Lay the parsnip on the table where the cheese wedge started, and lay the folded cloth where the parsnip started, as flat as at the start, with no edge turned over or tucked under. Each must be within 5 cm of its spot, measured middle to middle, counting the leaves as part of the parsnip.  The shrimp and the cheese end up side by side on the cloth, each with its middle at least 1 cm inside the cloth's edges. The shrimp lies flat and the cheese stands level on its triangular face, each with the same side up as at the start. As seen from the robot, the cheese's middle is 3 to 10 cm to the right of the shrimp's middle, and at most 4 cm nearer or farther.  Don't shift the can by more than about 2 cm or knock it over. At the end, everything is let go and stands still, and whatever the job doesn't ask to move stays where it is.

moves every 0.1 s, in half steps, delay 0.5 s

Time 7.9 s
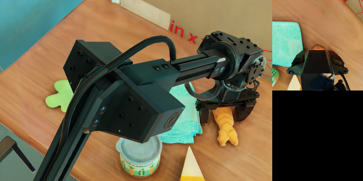C556 R541653336496600500400496492045

R510500495
R512500495
R510500495
R510500495
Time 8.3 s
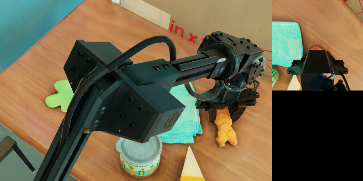C556 R541653336496600500400496492025

R510500495
R510500495
R510500495
R508500497
R506500497
R504500498
R502480498500500498490
R502460498
R491438507499502494490
R477418514501502492490
R458440524503502494490
R439470532501502494490
R435488531
R435490531499500494490
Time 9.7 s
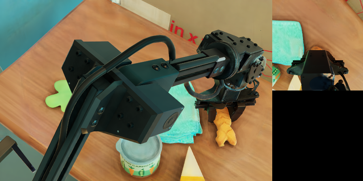C556 R540651335495600500400495492025

R441488532501502494490
R449488531503500494490
R474490521503498494490
R482492516503500494490
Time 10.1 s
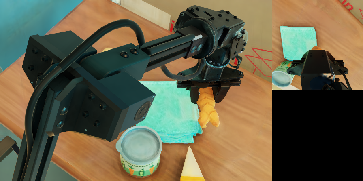C556 R530642339495600500400495495025

R480496516503502494490
R478496516
R482494516
R489492513
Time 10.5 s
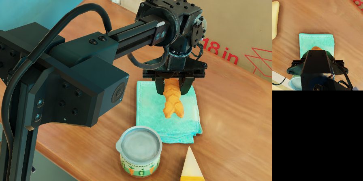C556 R518642343495600498400495497025

R497492508
R499496508
R499500508
R497502510
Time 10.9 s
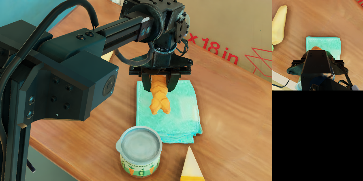C556 R513643345496600498400496497025

R495506511502500496490
R499502508
R503498506
R506496503
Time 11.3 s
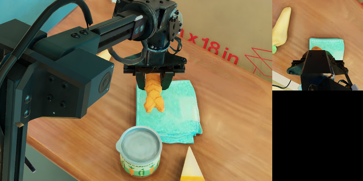C556 R511643346496600498400496497025

R506496503
R507496505
R507496505
R507496505
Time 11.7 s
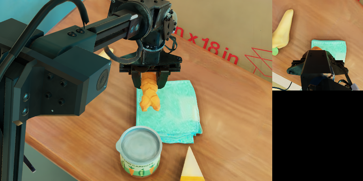C556 R510644347497600499400497498025

R507494505
R507496505
R507496505
R507496505
R507494505
R507494505
R504496504
R505496506
R505496506
R505496506
R504496504
R504496504
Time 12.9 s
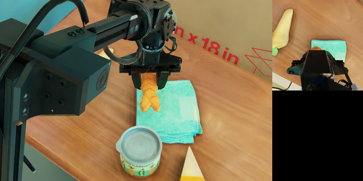C556 R510644347497600498400497498025

R505496506
R505496506
R504496504
R504496504
R505496506
R505496506
R504496504
R504502504
R504508502
R502510500
R502510500
R504510502
R504508504
R504506502
R504502502502500498514
R504500502502500498512
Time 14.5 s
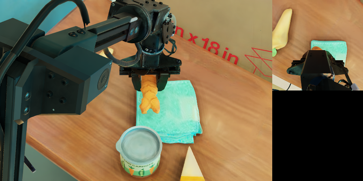C556 R510645347498600499400498498025

R504498502502502498510
R504496504
R504498502
R504498502
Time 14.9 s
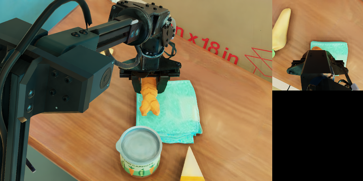C556 R510647347498600499400498498025

R504498504
R504498504
R504496504
R504496504
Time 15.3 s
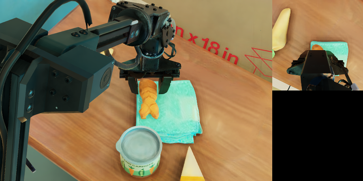C556 R510647347498600499400498498036

R504498504
R504498504
R504498504
R504496504
R504496504
R504498502
R504498502
R504498502
R504498502
R504498502
R504498502
R504496502
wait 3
R502498502
hold
hold
R505482489500498500500
R510464479500496500500
R515444454500492500515
R522432437500490500515
R527440427498492500509
R525454429500492500500
R523462431498492500500
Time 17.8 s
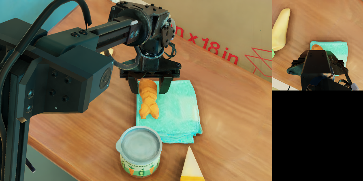C556 R510646347499600500400499498036

R523474429498492500500
R525484425500490500500
R524490423498490502500
R525500425498492502500
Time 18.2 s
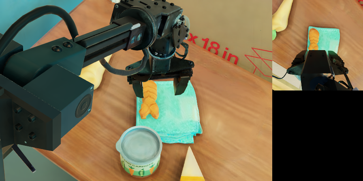C556 R514635337500600502401500489051

R523508429500492500500
R520510436500494502500
R514506462
R509512473
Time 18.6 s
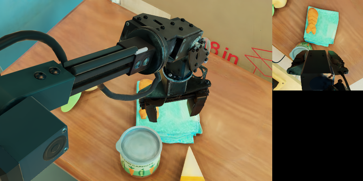C556 R519631324499600501402500480051

R506520477500498500500
R506522477
R506520481500498500500
R504516483
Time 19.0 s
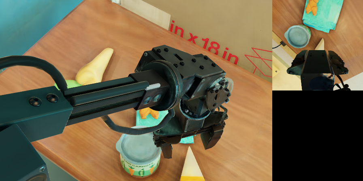C556 R523632311498600499404498474051

R501516488
R499516494
R499518494
R499518494
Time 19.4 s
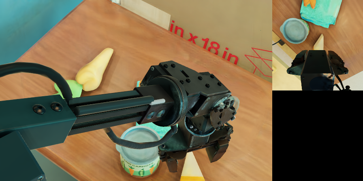C556 R524635308500600500404500472051

R499516494
R500508496
R500504498
hold
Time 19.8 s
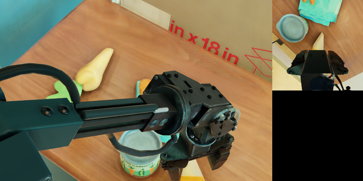C556 R525638306500600500404500472051

hold
hold
hold
hold
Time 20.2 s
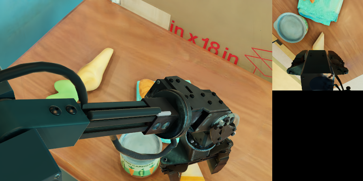C556 R525640306500600500404500472051

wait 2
R498510498
R496522498
R496526498
R496524498
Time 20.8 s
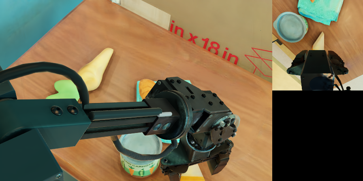C556 R525640306499600500404499472051

R498520498
R498514500
R498514500
R500514500
R498514500
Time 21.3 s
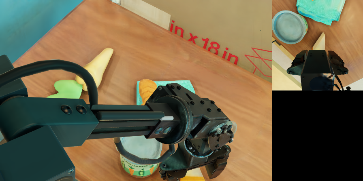C556 R525644305500600500404500472051

R500510500
R500508500
R500504500500500502460
R500500500500500500460
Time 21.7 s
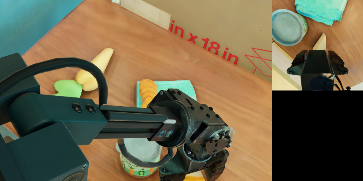C556 R525647305500600500404500472051

R500500500500500500462
R498500500500500500468
R498500500500500500468
R500500500500500500468
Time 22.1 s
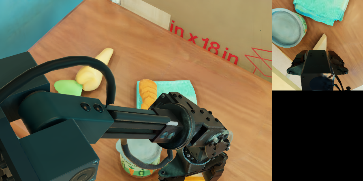C556 R525649305499600500404499472044

hold
hold
hold
hold
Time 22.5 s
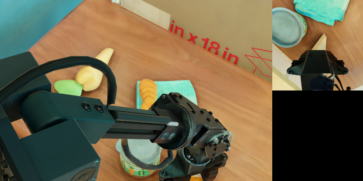C556 R525649305499600500404499471033

R500480500
R500460500
R501432510
R500412518
R501416554
R498430581
R491460591502494498490
R489482588502494500490
R488496576
R488504576
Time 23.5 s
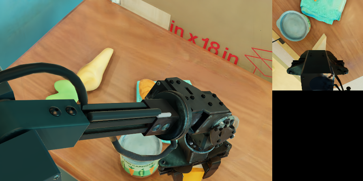C556 R524638306497600499404497473033

R487510570
R486514562
R492506537
R492510525
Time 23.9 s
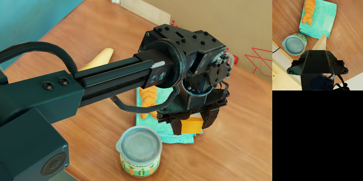C556 R524631322500600501404500472033

R496516522
R494518523
R494514521
R496510519
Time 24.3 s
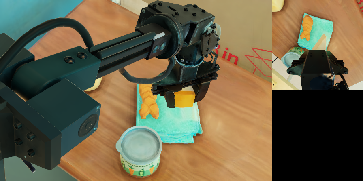C556 R522633333499600501404500471033

R498508516
R497508512
R499510510
R499510510
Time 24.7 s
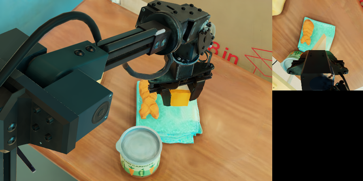C556 R521637336497600498404497471033

R497508508
R497504506
R497500506
R497498506
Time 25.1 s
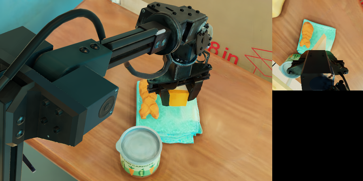C556 R521639337497600498404497471033

R497496506
R497496506
R497498506
R497498506
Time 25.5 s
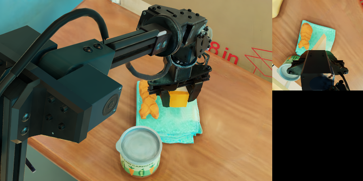C556 R521641338498600499404497471033

R497496506
R497496506
R497498506
R497496506
R497496506
R497498506
R497498506
R497496506
R497496506
R497498506
R497498506
R497496506
R497496506
R497498506
R497498506
R497496506
R497496506
R497496506
R497506508
R495514511
R495516509500498500490
R495510509
R497508506
R497510506
R496512504
R496510504
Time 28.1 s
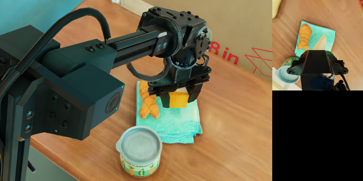C556 R521642338498600499404498471033

R496510504
R496504504500498500514
R496502502500498500513
R496498504500498500511
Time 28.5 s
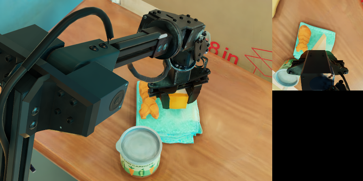C556 R522644339498600500404498471033

R496498504
R496498504
R496498504
R496498504
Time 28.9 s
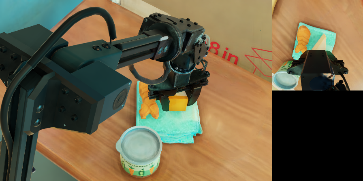C556 R522646339498600499404498471039

R496498504
R496498504
R496498504
R496498504
R496498504
R496498504
R496498504
R496498504
R496498504
R496498504
R496498504
R496498504
R496498504
R496498504
R496498502
hold
R498498502
R498498502
R498498502
R496498504
R498498502
R498498502
R498498502
R498498502
R498476502
R498454502
R483450510502512498507
R470450517502522498507
R452468523502528500500
R444484526500532500500
R440492526500532500500
R438494526500532500500
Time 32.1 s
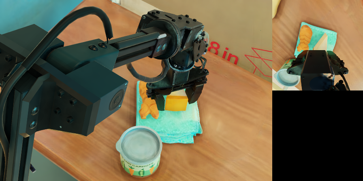C556 R520643339498600499404497473046

R440494524500532500500
R440496522498532500500
R440498520498532500500
R440500520498532500500
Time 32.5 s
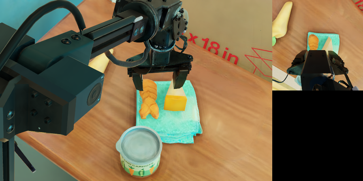C556 R512638344499600501400499495051

R461498512498518500500
R465500510498514500500
R467502511498522500500
R467502511498518500500
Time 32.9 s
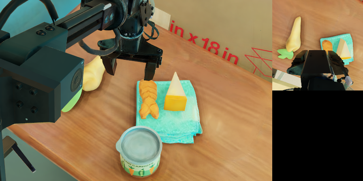C556 R501637348499600501402499522051

R471500511498514498500
R477504508498512498500
R481504506498510500500
R482502506498508500500
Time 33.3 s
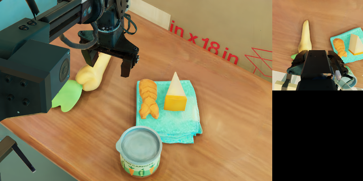C556 R492637351499600501408498539051

R490500505
R490504505500504500500
R490506505500506500500
R488510505500506500500
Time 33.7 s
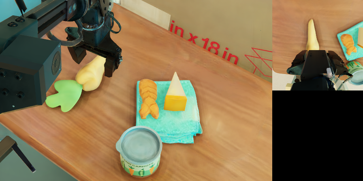C556 R487638352499600500412499548051

R490506503
R496502500
R498500502
hold
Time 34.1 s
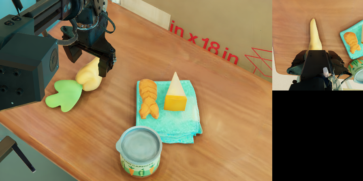C556 R484638353499600499415499552051

hold
hold
hold
R500512500
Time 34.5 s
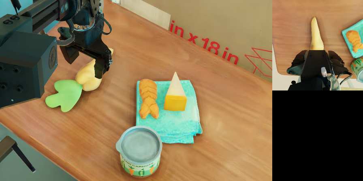C556 R483639353498600498416500553051

R500524500
R500532502
R500530500
R500526498
R500522498
R500518498
R500518498
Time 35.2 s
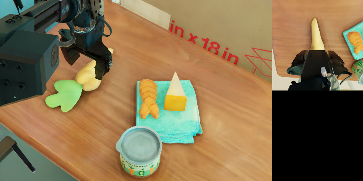C556 R483642353499600499416499554051

R500518498
R500514498
R500510496
R500510498
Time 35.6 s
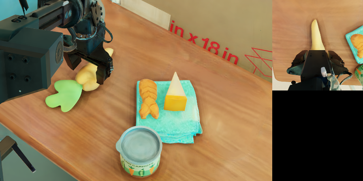C556 R483646354499600500416499554051

R500508498500502500460
R500504498500502500460
R500502498500500500462
R500502498500500500471
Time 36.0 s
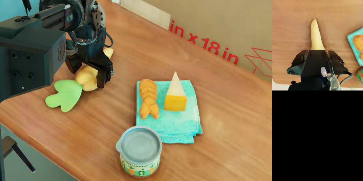C556 R483648354499600499416499554051

R500502498500500500471
R500502498500500500471
hold
hold
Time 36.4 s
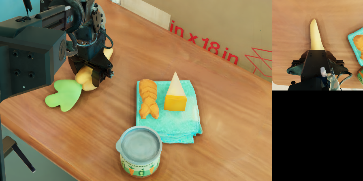C556 R483649354499600499416499554030

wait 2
R502482498
R504460496
R515432486
R524408479
R544410461
R563420445
R568444439
R562466441
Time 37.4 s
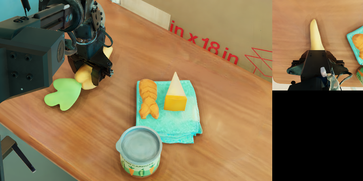C556 R483646353499600499416499554030

R556478442
R556484442
R558488440
R556492440
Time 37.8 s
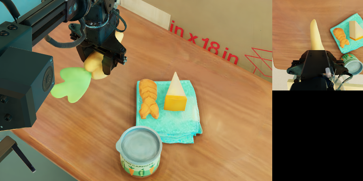C556 R491630346499600501415499553030

R556496440
R558500440
R558502440
R556508440
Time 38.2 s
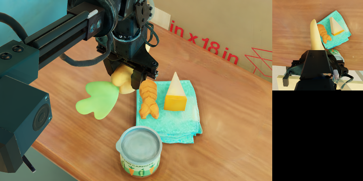C556 R502627336500600501415499553030

R554514442
R555518444
R551530449
R544540453
